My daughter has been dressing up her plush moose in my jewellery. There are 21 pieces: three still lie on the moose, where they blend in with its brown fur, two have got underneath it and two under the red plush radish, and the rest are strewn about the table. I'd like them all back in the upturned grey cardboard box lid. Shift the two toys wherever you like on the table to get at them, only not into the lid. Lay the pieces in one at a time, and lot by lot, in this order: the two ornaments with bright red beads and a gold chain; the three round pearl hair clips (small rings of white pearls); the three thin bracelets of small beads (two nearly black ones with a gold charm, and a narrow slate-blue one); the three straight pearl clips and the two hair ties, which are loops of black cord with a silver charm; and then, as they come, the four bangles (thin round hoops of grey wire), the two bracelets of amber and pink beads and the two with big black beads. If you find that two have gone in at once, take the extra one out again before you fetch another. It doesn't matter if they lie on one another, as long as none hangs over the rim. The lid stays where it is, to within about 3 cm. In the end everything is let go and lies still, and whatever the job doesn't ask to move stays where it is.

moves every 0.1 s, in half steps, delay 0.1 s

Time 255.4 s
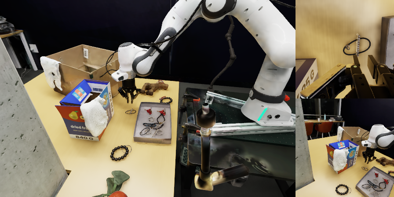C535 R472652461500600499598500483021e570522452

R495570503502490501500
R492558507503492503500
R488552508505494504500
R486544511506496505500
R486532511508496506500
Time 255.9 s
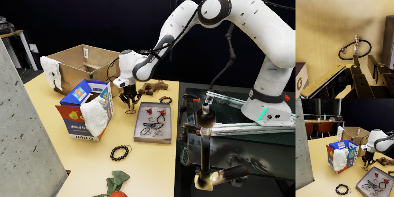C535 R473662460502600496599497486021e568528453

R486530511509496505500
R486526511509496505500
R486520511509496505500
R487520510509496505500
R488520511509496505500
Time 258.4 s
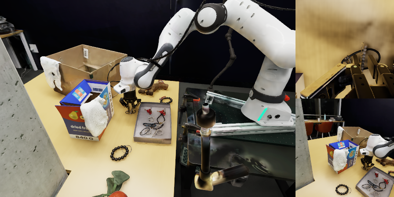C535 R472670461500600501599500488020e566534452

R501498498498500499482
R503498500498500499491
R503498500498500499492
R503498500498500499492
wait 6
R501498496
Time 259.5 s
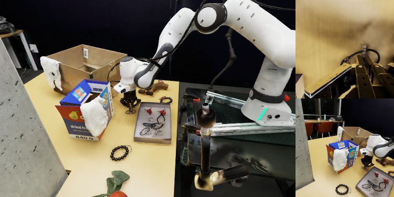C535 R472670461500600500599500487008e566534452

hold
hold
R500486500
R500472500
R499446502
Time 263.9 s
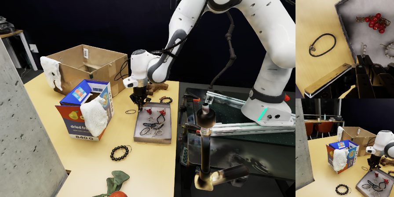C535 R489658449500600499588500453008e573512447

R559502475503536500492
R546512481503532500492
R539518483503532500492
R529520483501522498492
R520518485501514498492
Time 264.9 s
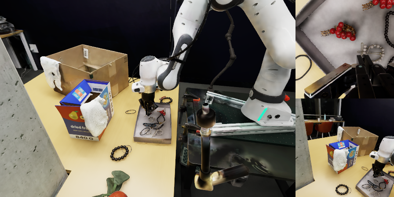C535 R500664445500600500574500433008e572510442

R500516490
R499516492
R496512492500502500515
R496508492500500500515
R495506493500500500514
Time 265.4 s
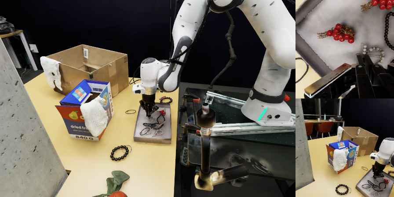C535 R500666445500600500574500432013e572511442

R495504493500500500506
R495504493
R495504493
R495504493
R496502492
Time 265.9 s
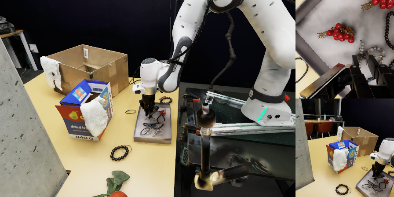C535 R500667445500600500574500432023e571511442

R498502493
hold
hold
hold
hold
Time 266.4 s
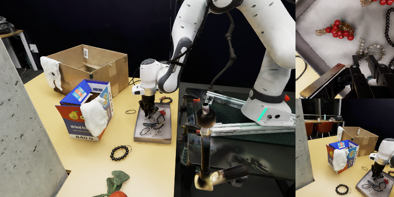C535 R500667444500600500574500432023e571512442

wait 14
R495478503500504500500
R491460508500508500500
R476436520500522500500
R465418531500536500500
R449424541500546500500
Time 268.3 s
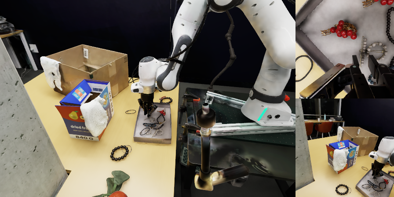C535 R497663446500600500570500428023e572511443

R438436545498550499500
R451460532498538499500
R445482536497540500500
R439496541497542500500
R450506534497536500500
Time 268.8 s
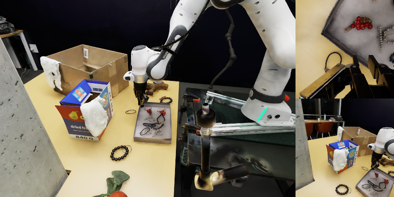C535 R488652454500600501549501413023e574508443

R437516539497538500500
R430524542497542500500
R438524532497534500500
R442538528498532499500
R444552522498530499500
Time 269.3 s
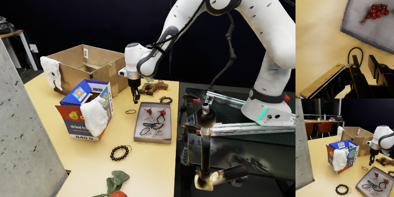C535 R479653463500600500528500404023e570515445

R454564512500522500500
R465570505500514500500
R476556498500508500500
R480548496
R483540496
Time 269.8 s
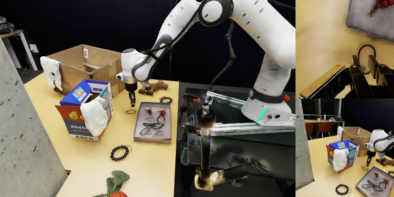C535 R475662466501600500518500402023e566524445

R483530496
R485528496
R485528496
R487524497
R488524496
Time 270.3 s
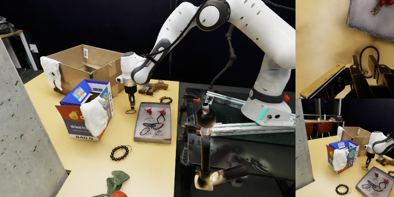C535 R474666466502600500518499402023e565528446

R488524496
R487522494
R487522494
R485520496
R485520496
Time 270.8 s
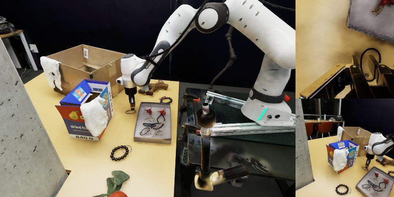C535 R474668466502600500517499402023e564530446

R487518497
R487516497
R487514497
R485514496
R485512496
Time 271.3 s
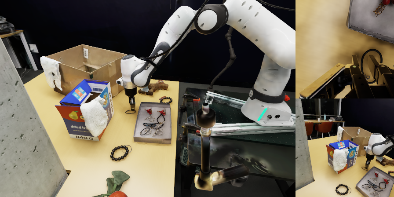C535 R474670466502600499517499402023e564531446

R487512494
R488512496
R488510496
R488510496
R493506497
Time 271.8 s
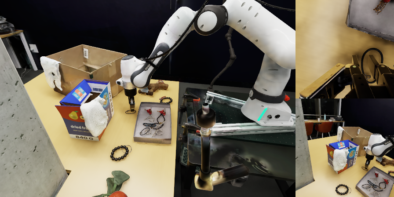C535 R473670465501600500516500401023e563532445

R496504499
hold
hold
hold
hold
R502502501499498502477
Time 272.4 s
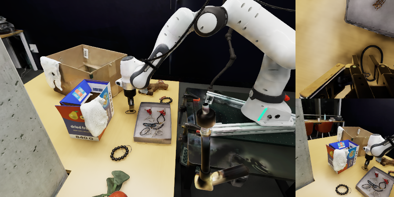C535 R472671465500600500516500401023e563533444

R502502501499498502477
R503502503500500500480
R504502501498500499489
R504502501
R504502501
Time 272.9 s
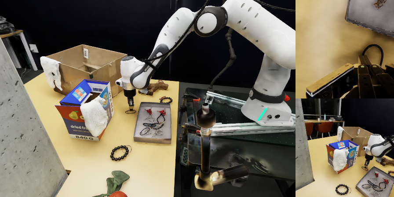C535 R472671465500600500517500401003e563533444

R504502501
R504502501
R504502501
R504502498
R504502498
R504502498
R504502498
R503502497
R503502497
R503502497
R503502497
R503502497
R503502497
R503484497
R503464497
R508426496500494500498
R512388494500488500498
R542388480501484498498
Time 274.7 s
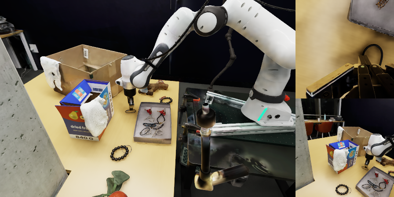C535 R472669466499600500518500402003e563531444

R575402468501482496498
R602426456501480496498
R616448452503480497498
R619460455503478500498
R620464456504478501498
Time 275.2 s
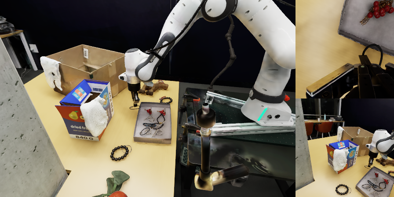C535 R481660461501600498528498404003e568518444

R590462468504484501498
R588460468503484503498
R589460466503482503498
R596462464505480504498
R579462472505484504498
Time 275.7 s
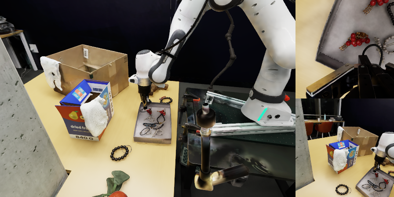C535 R497660455502600498537498407003e573510443

R570476474505486504498
R558488480505488504498
R549498483505488504498
R536494490505490504498
R520496498505494504498
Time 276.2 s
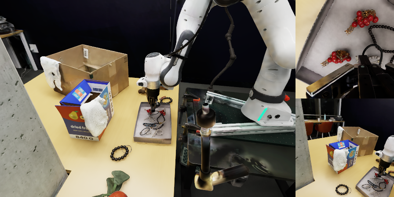C535 R508662450502600498544497410003e575506443

R509498502505496504498
R502502504505496504498
R500504503505496504498
R499506502505496504498
R496506502505496504498
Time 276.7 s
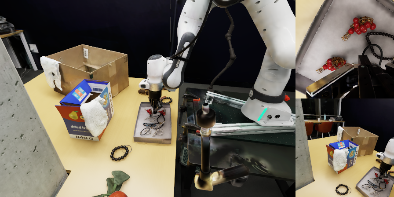C535 R510665450502600498544497410003e575507443

R493504502505496504498
R492504504505496504498
R489502504506496505498
R488498506506496505515
R486494504506498505515
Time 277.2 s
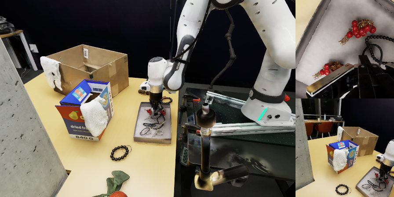C535 R511668450502600497545497411003e574508444

R486490504505498504513
R486488504505498504500
R486486504505498504500
R487488503506498502500
R490488502506498502500
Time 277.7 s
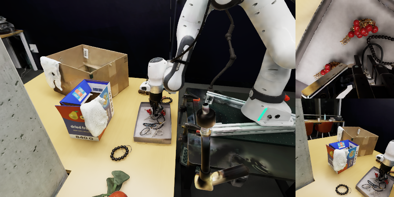C535 R511668450501600498545497411018e574509444

R494490501
R497490500
R500492500
R502492501
R504492501
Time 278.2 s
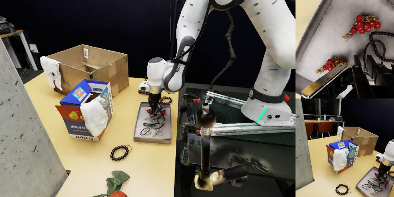C535 R509667450500600500546500411018e573509442

R504494501
R507498498
R507500498
R508500496
R507500498
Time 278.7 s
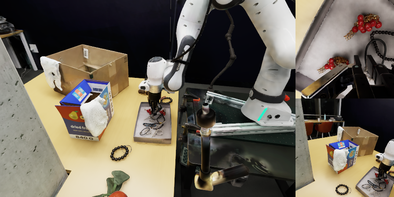C535 R509667451500600500546500411018e573508442

R504498498
hold
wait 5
R498480493
R494460488
R478440457500494500500
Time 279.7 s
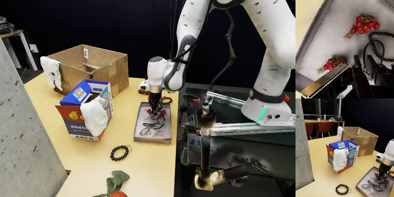C535 R509666450500600500546500411017e574507441

R465426426498490499500
R457440406498488499517
R455460402498488499517
R455480407498488499514
R465496435498492499505
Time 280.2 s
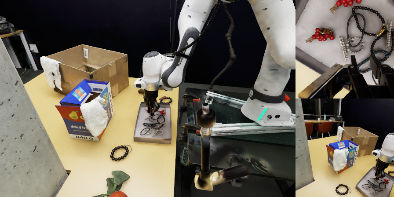C535 R503655437500600500552500414032e576502436

R459504439498492499500
R453508437498492499500
R445510425498490499500
R449514436497494500500
R446518433497492500500
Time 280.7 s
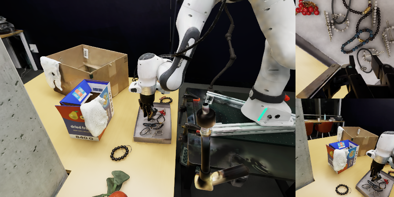C535 R498653424500600501557500418034e575502430

R444520429497492500500
R439522423498490499500
R446522436498492499500
R444522432498492499500
R443522431498492499500
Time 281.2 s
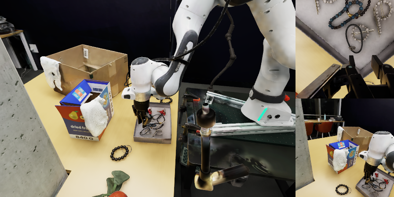C535 R491653410500600501562500422034e571505425

R438522421498490499500
R446522436499492502500
R444522432499492502500
R444522429498490499500
R439522420498490499500
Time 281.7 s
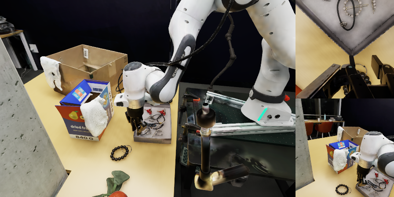C535 R484653398500600501567501426034e568509419

R445522435498492499500
R444526432
R443530431
R441530427
R444546432
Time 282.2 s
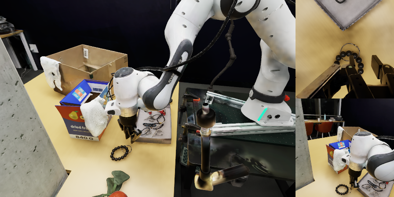C535 R478653385500600501570501429034e565514414

R448560440
R460558460
R468566479
R475566493
R477556500
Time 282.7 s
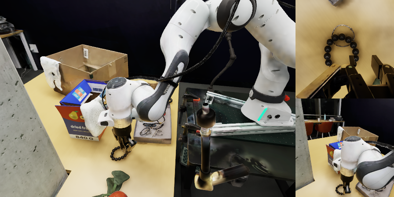C535 R473658376500600501570500429034e562522409

R479552501
R480548499
R480542499
R481542498
R481542498
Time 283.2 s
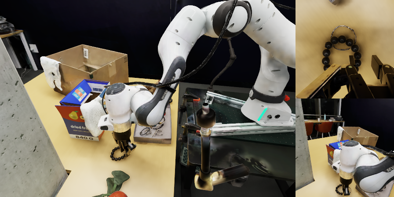C535 R473664376501600500570499429034e560527409

R483536499
R482536501
R482534501
R482534501
R481534498
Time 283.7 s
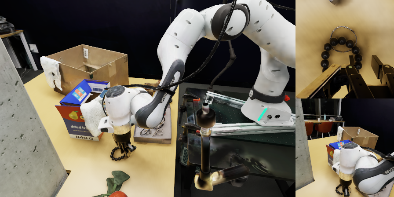C535 R473666376502600501570499429034e559529409

R481532498
R481532498
R481528498
R482526501
R482524501
